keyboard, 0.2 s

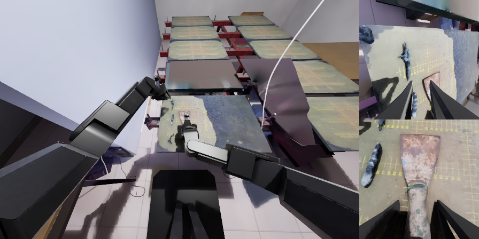R 31 556 273, -5 79 61, 100 0 8, 58. L -83 479 453, 56 80 22, 82 -56 -8, 25. Base. Camera 573, -1 86 52, 100 2 0

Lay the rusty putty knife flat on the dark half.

L> a3 f1 s3
